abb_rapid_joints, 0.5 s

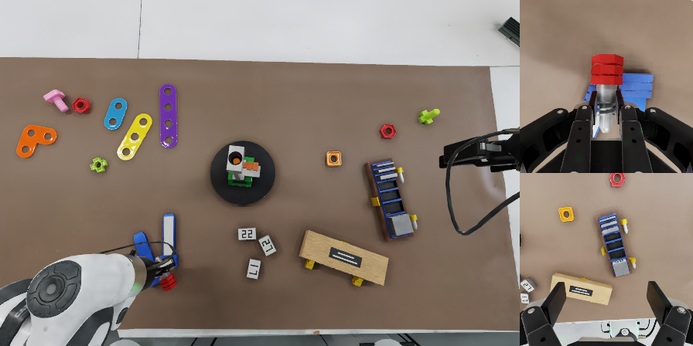R joints 5 -2 0 -96 0 94 10, 544 -358 333, 0 1 -100, -8 -100 -1, 88. L joints -43 -23 17 -157 -1 129 131, 313 250 55, -14 -8 -99, -43 90 -1, 24. Camera 459 9 765, 16 -2 -99, 0 -100 2
T_ROB_R: MoveAbsJ [4.5,-2.3,-0.4,-95.9,0.0,93.7,10.1], vmax, fine, tool0;
T_ROB_R: g_MoveTo 87.6;
T_ROB_L: MoveAbsJ [-42.8,-22.6,16.6,-157.0,-1.4,129.3,131.4], vmax, fine, tool0;
T_ROB_L: g_MoveTo 24.1;

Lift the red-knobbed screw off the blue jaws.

T_ROB_L: MoveAbsJ [-46.1,-12.6,16.1,-141.8,-7.9,122.4,127.2], vmax, fine, tool0;
T_ROB_L: g_MoveTo 0.0;
